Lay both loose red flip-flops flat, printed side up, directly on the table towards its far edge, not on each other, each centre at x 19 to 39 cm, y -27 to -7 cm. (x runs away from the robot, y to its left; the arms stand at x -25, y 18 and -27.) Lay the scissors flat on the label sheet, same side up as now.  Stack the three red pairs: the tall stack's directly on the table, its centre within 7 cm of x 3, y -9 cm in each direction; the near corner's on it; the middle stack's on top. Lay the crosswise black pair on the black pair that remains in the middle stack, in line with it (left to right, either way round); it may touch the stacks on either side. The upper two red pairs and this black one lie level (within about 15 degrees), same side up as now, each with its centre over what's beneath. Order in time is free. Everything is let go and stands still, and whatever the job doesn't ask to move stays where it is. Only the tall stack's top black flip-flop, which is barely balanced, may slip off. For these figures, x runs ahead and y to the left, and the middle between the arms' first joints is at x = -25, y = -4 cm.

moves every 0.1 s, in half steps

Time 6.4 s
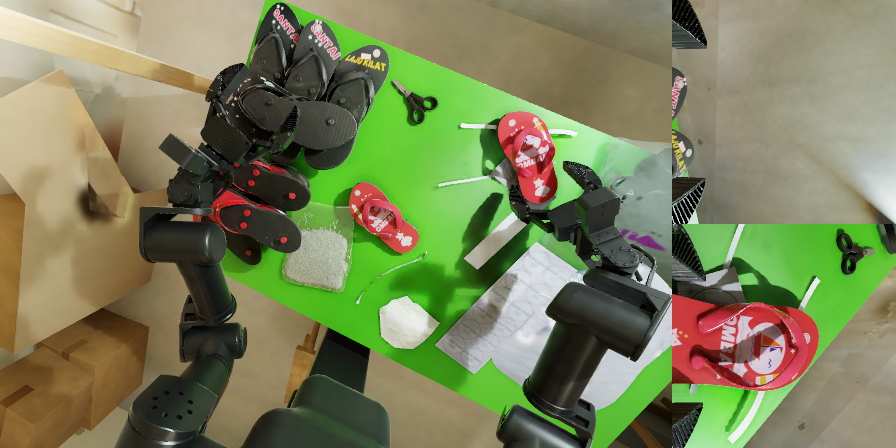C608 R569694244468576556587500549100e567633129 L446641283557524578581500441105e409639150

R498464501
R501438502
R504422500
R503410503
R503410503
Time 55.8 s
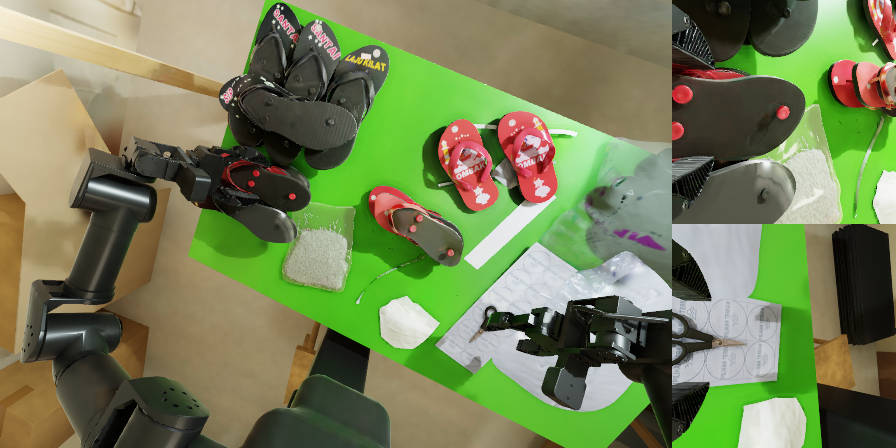C608 R561676152466574442413500550072e605591128 L423677233559577476462500407077e363603170

L502502499500500500479
L500502500500500500479
L500484500
L500466500
L501430502
L501406502
L502438504
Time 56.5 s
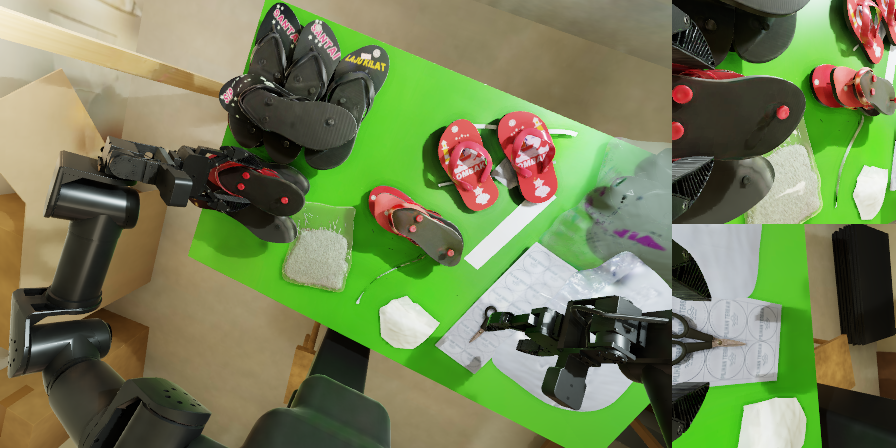C608 R561676152466574442413500550072e605591128 L423663233559577476462500407077e361600168

L501482502
hold
hold
hold
L526500496
L549500488
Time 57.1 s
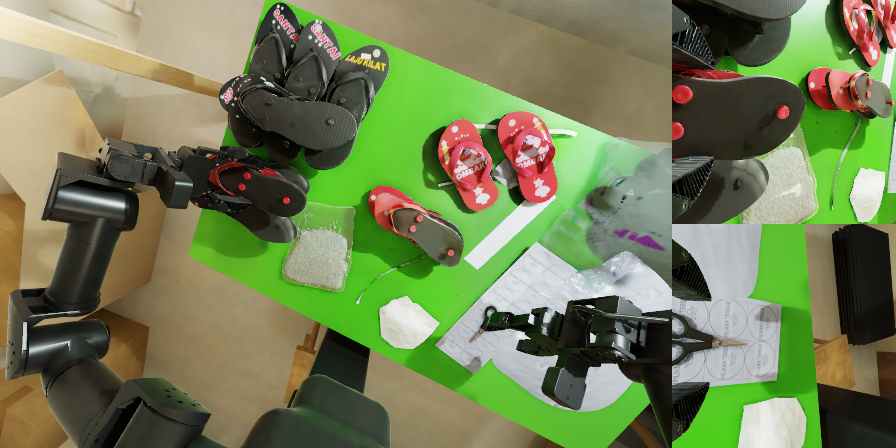C608 R561676152466574442413500550072e605591128 L426662233559577476463500407077e361599168

L563502480
L568502480500504500490
L570502480
L570502481
L570502480500504500490
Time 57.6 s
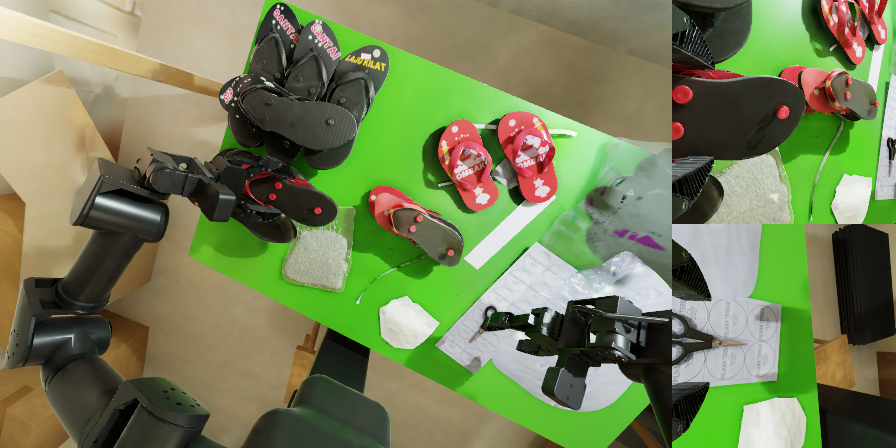C608 R561676152466574442413500550072e605591128 L443663228559577475462500407077e362600171

L568500480
L568500480
L570500480502504499490
L570500480
L570500480500504500490
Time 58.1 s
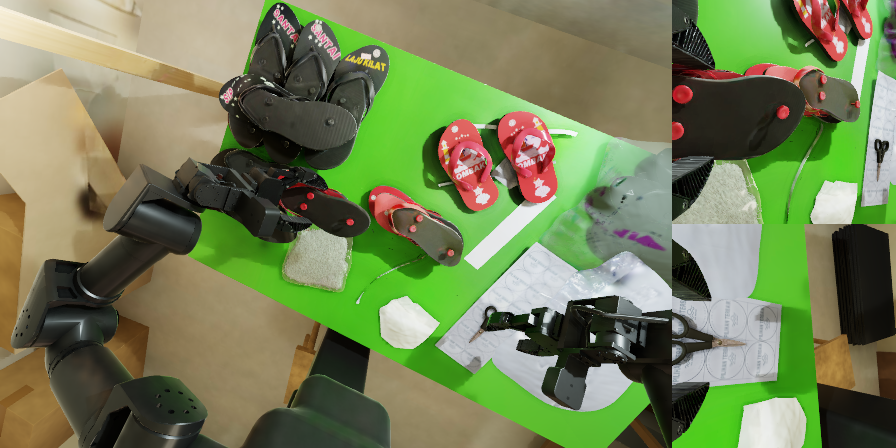C608 R561676152466574442413500550072e605591128 L460664224559577474460500408077e365603177

L570500481
L573500483501504497490
L572500481
L570500481500504500490
L572498481
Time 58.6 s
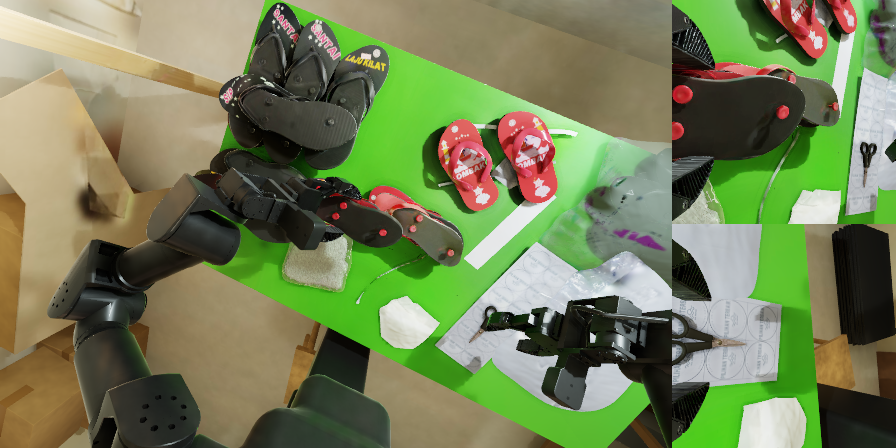C608 R561676152466574442413500550072e605591128 L477664219558577473459499409077e374612184

L572498481
L571498479501504497490
L570498480
L571500479
L571500479500504500490
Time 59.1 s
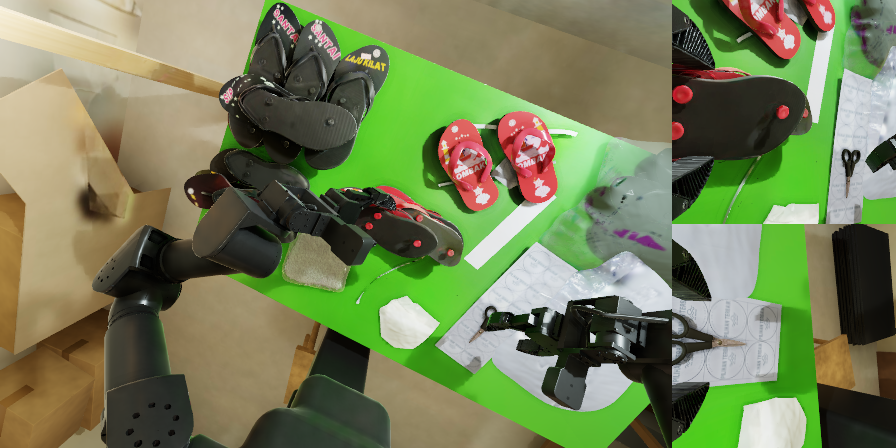C608 R561676152466574442413500550072e605591128 L495665215558577473458500409077e387621190

L571500477
L568500482
L568502480500504500490
L568504482
L550524485
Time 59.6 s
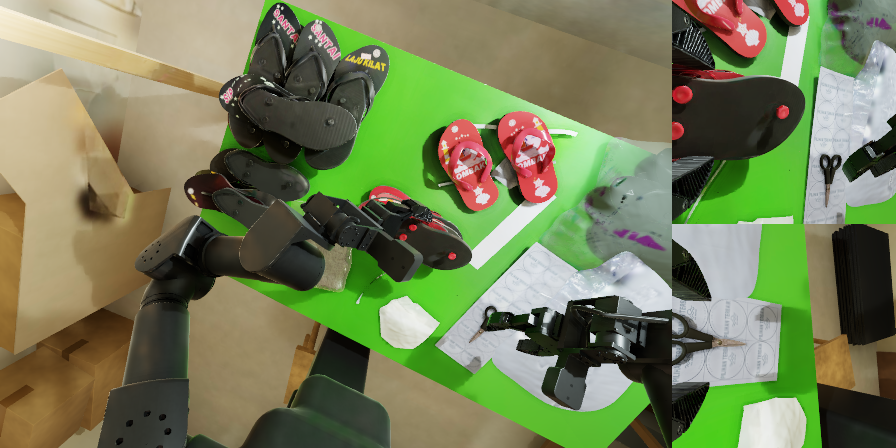C608 R561676152466574442413500550072e605591128 L512665210557577472456500410077e401627195

L533542491
L514540496
L505526496
L500512500500502500526
L499506498500502500526
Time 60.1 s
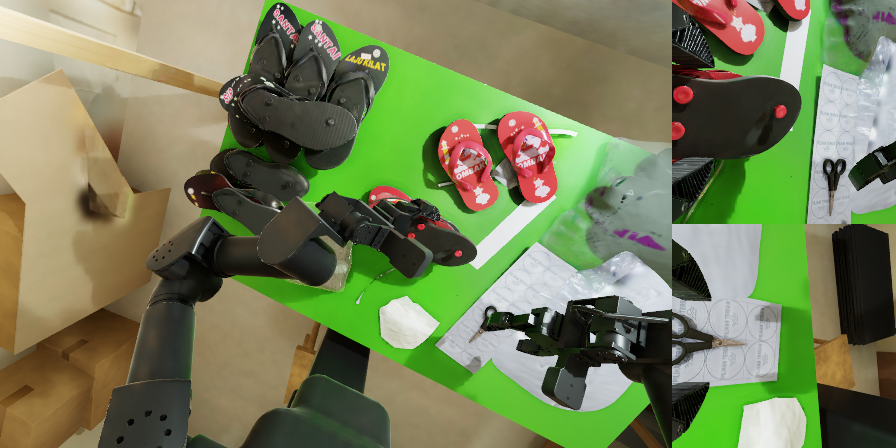C608 R561676152466574442413500550072e605591128 L515671210557577471455500411079e404629194

L499504498500500500522
L499504498500500500510
hold
hold
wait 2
L500484500
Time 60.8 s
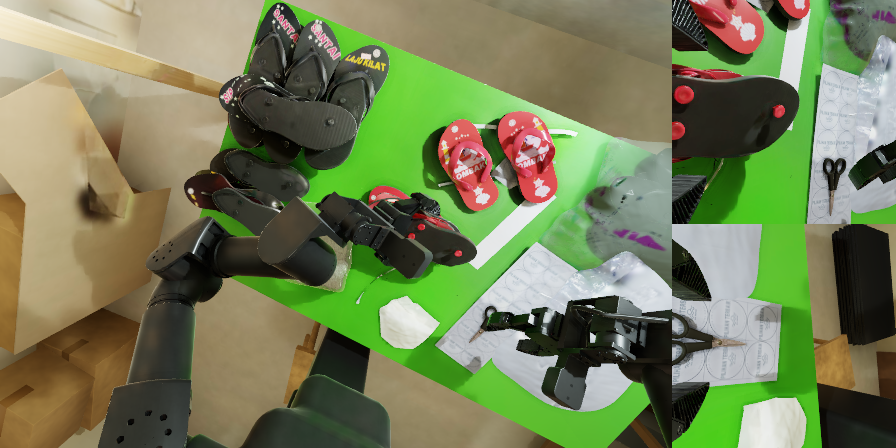C608 R561676152466574442413500550072e605591128 L515671209557577471455500411103e404628194

L500466500
L503428501
L502404504
L505432507
L506476504
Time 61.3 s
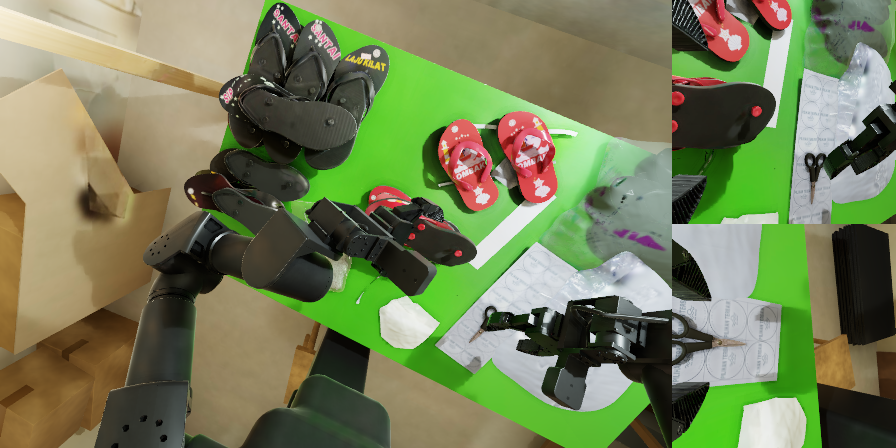C608 R561676152466574442413500550072e605591128 L515657209557577471455500411103e406626199

hold
hold
L493502509e497498503
L472514536498500505500e483490505
L439528573498496510500e464478508
L408532608496494512500e446468510
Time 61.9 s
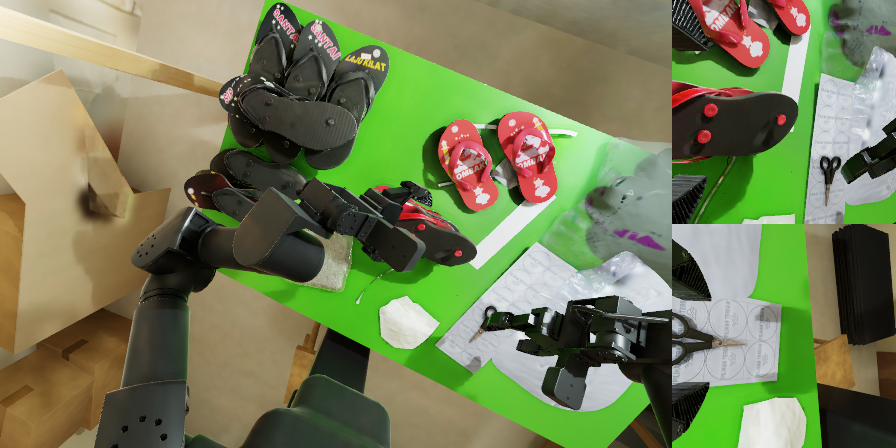C608 R561676152466574442413500550072e605591128 L507661218554578470455497411103e401623200

L376528630496492512500e435458510
L352514644498488510500e425448507
L332492648499488507500e424440506
L324468643502488504500e428434504
L323448632507486501500e433434500
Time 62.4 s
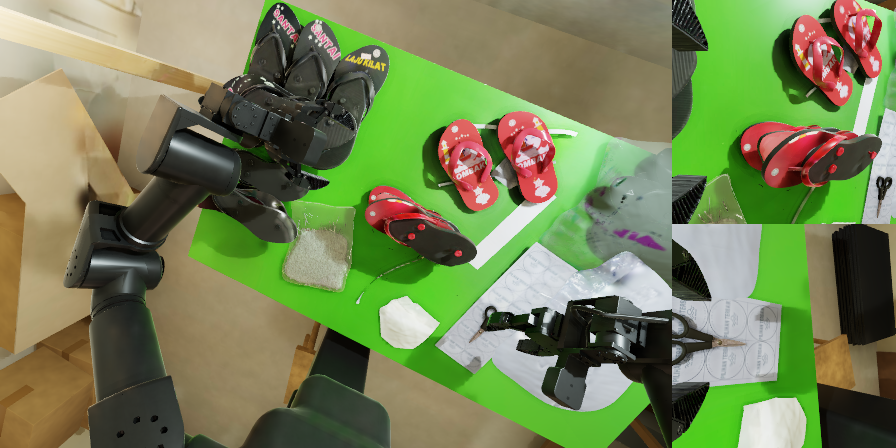C608 R561676152466574442413500550072e605591128 L472660249551581471460493408103e384610202

L336436612509488501500e442436496
L361432586510490498500e455444497
L393438564509492496500e468456496
L433460537506496498500e481474497
L473484513e494490500
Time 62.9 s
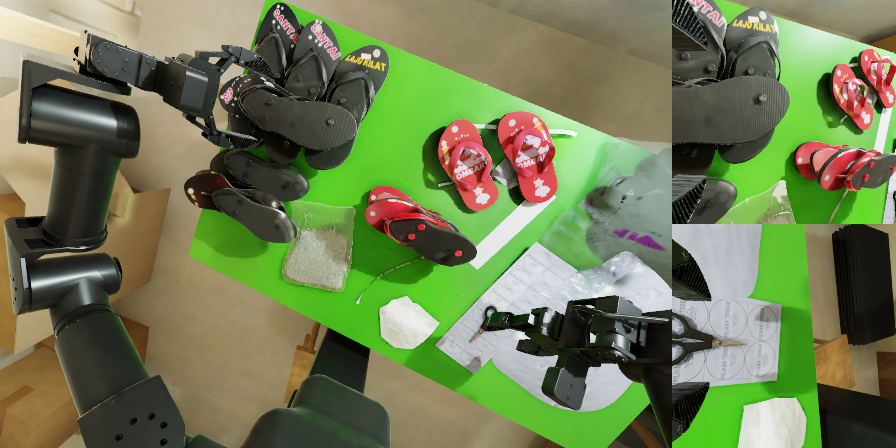C608 R561676152466574442413500550072e605591128 L440646269554582481467500406103e374598201

L496496502
hold
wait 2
L502522499
L504546500
L504562498
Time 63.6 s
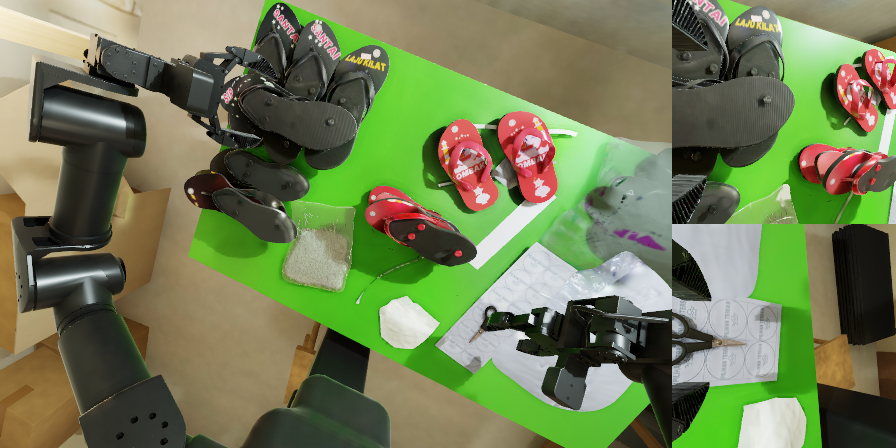C608 R561676152466574442413500550072e605591128 L440651270554582481467501406103e375600200

L503562497e504508500
L501560497e504506500
L498558496
L499558498
L501560497
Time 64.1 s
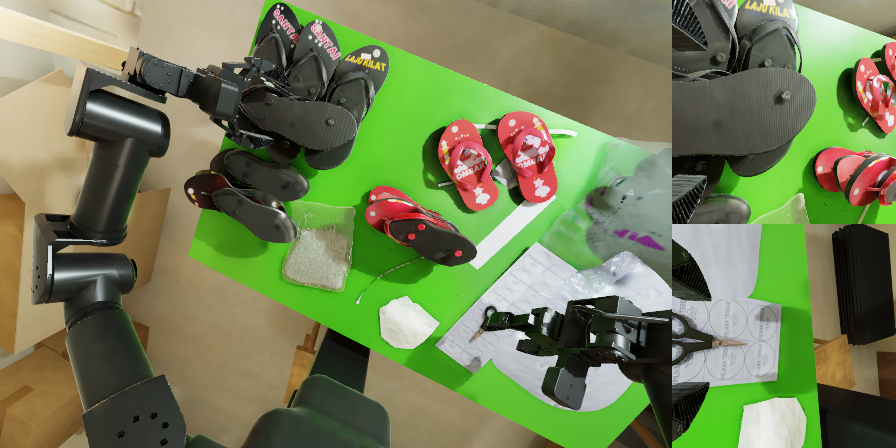C608 R561676152466574442413500550072e605591128 L441665269554582481467501406103e377603200

L499546498
L499530498
L500514500500500500460
L502506499500500500460
L500502500500500500460
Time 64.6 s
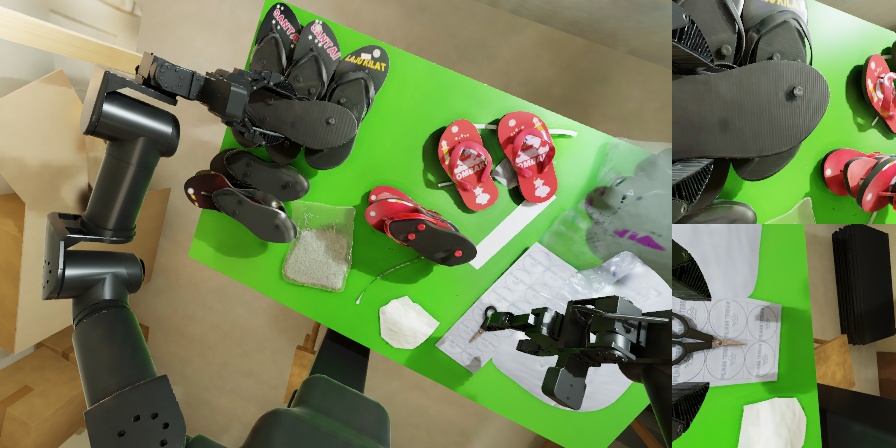C608 R561676152466574442413500550072e605591128 L441670269555582481467500406079e379605200

L500502500500500500474
L500502500500500500478
L500502500500500500478
L500502500500500500478
L500484500
L500466500
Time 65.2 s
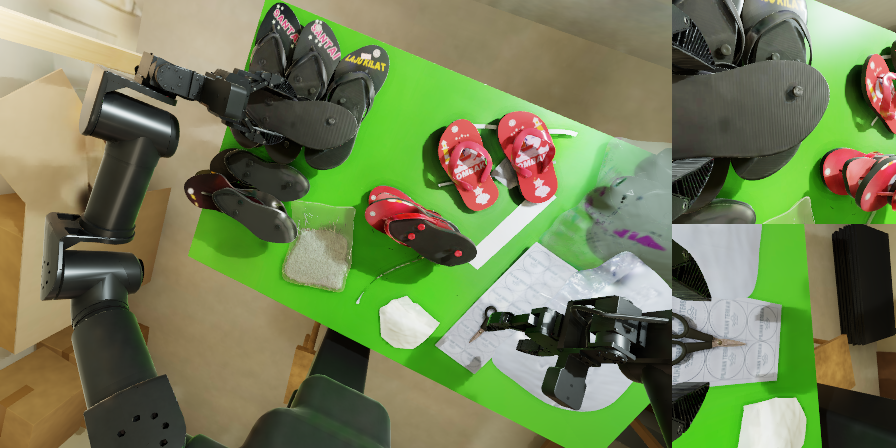C608 R561676152466574442413500550072e605591128 L441669269554582481467500406077e378605200

L500444500
L501432502
L501456502
L501484502e493486505
hold
